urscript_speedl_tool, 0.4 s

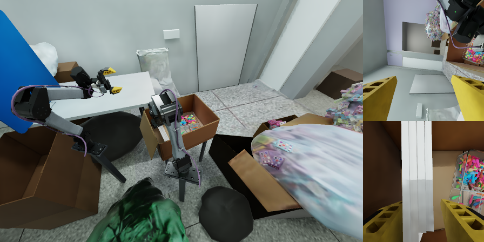R -160 733 638, -5 92 39, 89 -13 43, 52. L -387 397 695, 99 -6 10, 7 99 -10, 93. Camera 715, 0 74 68, 100 -1 0

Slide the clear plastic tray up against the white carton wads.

speedl(in_tool([0.010, 0.016, -0.095, 0.01, -0.10, -0.04]), a=5) # right
rq_move(112) # right
speedl(in_tool([0.000, 0.000, 0.000, 0.00, 0.00, 0.00]), a=5) # left
rq_move(0) # left
